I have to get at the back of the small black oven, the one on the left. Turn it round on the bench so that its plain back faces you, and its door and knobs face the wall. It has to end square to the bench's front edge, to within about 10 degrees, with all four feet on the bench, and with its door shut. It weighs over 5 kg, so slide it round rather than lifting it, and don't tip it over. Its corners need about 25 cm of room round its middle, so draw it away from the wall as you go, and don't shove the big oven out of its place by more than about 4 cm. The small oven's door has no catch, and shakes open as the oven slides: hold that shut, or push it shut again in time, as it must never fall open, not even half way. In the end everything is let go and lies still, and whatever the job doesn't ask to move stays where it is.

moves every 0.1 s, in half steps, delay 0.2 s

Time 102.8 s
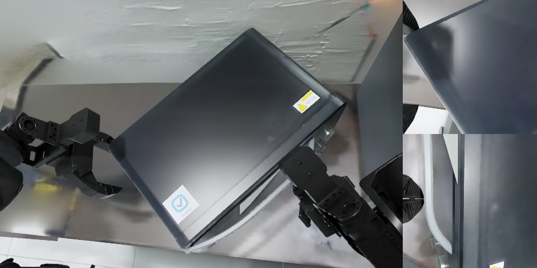C568 R518662282477587544577489563000e612588271 L424667291546588492515483403088e413568226

R488466541511500504500 L520506449489502494500
R488466539509500504500 L521506455489504494500
R486466540510500506500 L521506455490502494500
R486466540511500506500 L521506455490502494500
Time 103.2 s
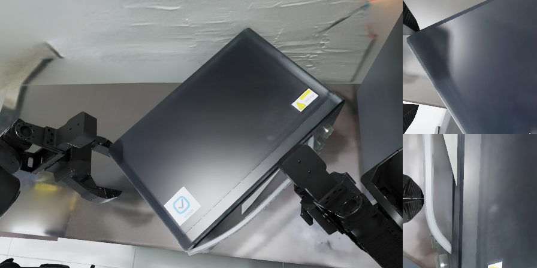C568 R518662282477587543575487565000e612586272 L425667289548588494518483403089e413567223

R486466540511498504500 L523510454490502494500
R480460551513498505500e496476509 L522510458490502494500
R485466544511500506500 L520508461491504496500
R484464540510504508500 L519508463489506496500
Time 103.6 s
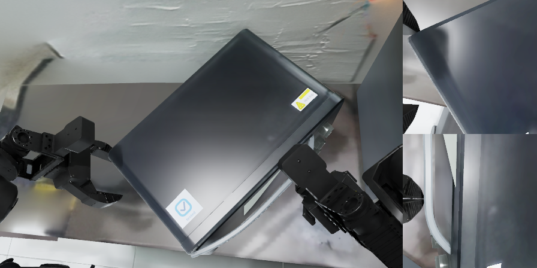C568 R519661283477588542572486568000e612585273 L425667287549587496522483404089e412566221

R484466538510504508500 L519508465489508496500
R483464536510504508500 L520506467491508496500
R485464536510504508500 L518506468491508496500
R485464536512504508500 L518504468490508494500
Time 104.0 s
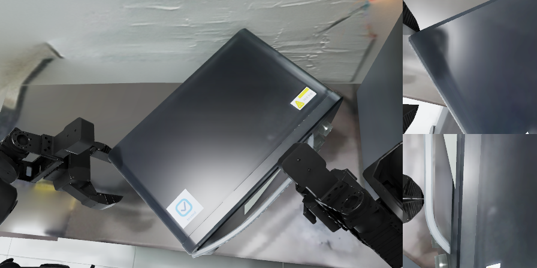C568 R519661283477588542572486568000e612584273 L425667286549587496522483404089e412565220

R500500500500500500500 L500500500500500500500
R500500500 L500500500
R499496504 L503500495
R499496504 L503502493
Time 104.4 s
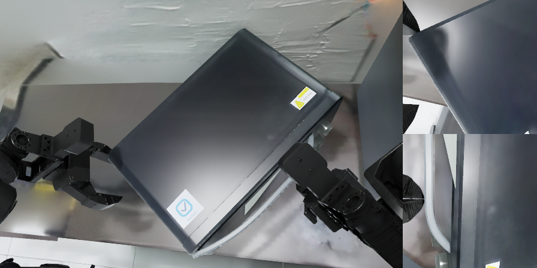C568 R519661283477588542572486568000e612584273 L425667286549587496522483404087e412565220

R499496504 L505502493
R498496502 L505502493
R498496502 L505502493
R498496502 L505502493
R498496502 L505502493
R498496502 L505502493
R498496502 L505502493
R498496502 L505502493
R498506492496510501500 L501508504498506500500
R500516482490520500500 L496514517498508502500
R501544485492512500500 L507522515499510504500
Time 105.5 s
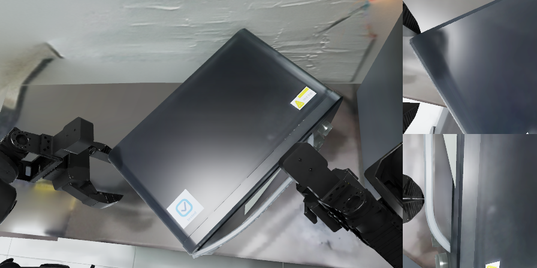C568 R519660283478588542574487566000e612585273 L425667287549587495521483404086e412566221

R502568491 L517526504501510506500
R507552492 L516520499501506504500
R508536498 L511512496
R504536509 L509508494
